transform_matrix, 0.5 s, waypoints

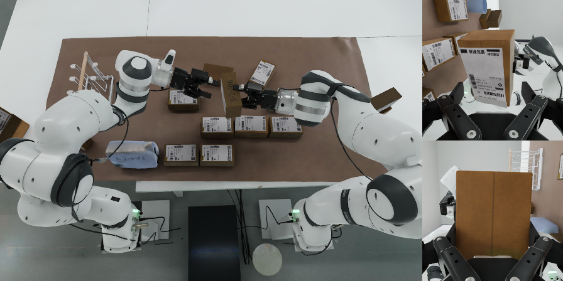R 392 -63 275, 20 98 1, 1 1 -100, 85. L 391 3 296, -19 -94 -29, -5 -29 96, 88. Camera -140 10 1135, 37 1 -93, -1 -100 -1
right matrix: 0.979 0.015 0.204 0.392 -0.204 0.009 0.979 -0.063 0.013 -1.000 0.012 0.275; gripper: 0.085
left matrix: 0.981 -0.047 -0.186 0.391 -0.192 -0.290 -0.938 0.003 -0.010 0.956 -0.294 0.296; gripper: 0.088

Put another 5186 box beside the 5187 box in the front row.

right matrix: 0.979 0.018 0.204 0.393 -0.204 0.010 0.979 -0.063 0.016 -1.000 0.013 0.276; gripper: 0.044
left matrix: 0.980 -0.051 -0.190 0.394 -0.197 -0.286 -0.938 -0.001 -0.006 0.957 -0.291 0.296
